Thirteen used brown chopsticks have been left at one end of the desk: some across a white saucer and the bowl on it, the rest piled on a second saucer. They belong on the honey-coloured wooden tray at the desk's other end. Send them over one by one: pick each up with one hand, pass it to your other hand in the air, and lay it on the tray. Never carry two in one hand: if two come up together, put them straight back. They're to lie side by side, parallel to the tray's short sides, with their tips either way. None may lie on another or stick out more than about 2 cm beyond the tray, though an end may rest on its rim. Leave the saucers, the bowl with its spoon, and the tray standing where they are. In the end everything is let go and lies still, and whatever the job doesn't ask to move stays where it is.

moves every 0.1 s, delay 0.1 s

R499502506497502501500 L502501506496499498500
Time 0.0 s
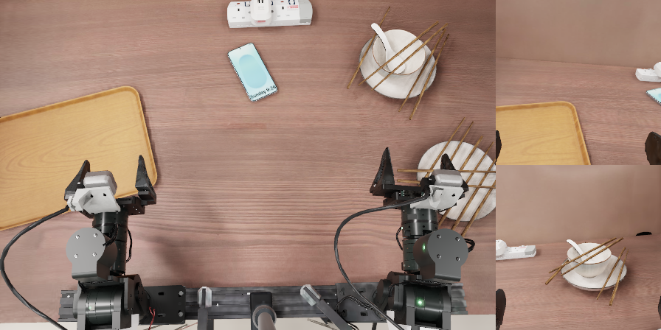C573 R575675309508502600599506491096 L440680308493510599600497507097

R498503512495503502500 L504502513492497497500
R497507522489507505490 L505501520487494494500
R500504528486512507490 L501490523486489492500
R503496531485516508487 L498478526488486491500
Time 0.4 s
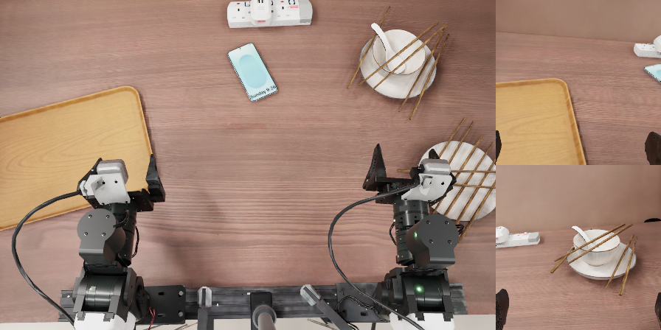C573 R570684316508522597599507490085 L445688313494533594600495508097

R507485532488519509491 L496475527489484490500
R507481532490520510488 L497478526488484490495
R505484532490520510492 L498479526487485490495
R503485531490519510488 L500478527488485489495
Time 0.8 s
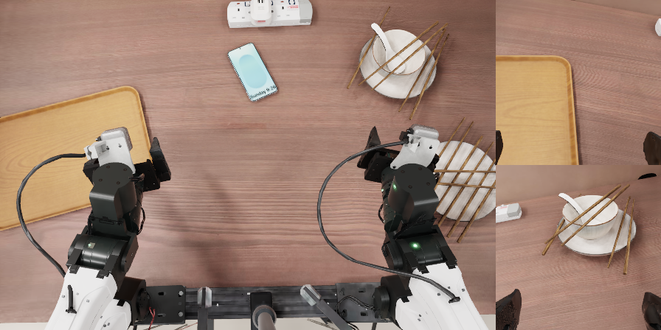C573 R570686324519541589596510475072 L445689319487554583598492521092

R502485531490518511491 L502478528489486489500
R500484532490518511488 L504478529490486489500
R498482534491517511492 L505479529489487489500
R496484535492517511488 L506481529489487489500
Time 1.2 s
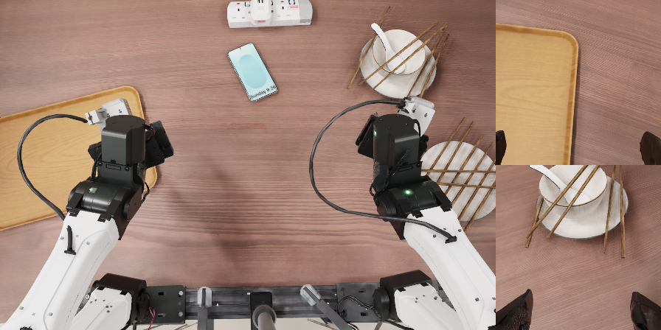C573 R570688332529565570589508456054 L446689326482576562593492537090

R495486535492517511491 L507482530489488488500
R494488536491516510488 L508483531489488488495
R494488537491516510492 L510485531488489487495
R494490539491516511488 L508486532488488488500
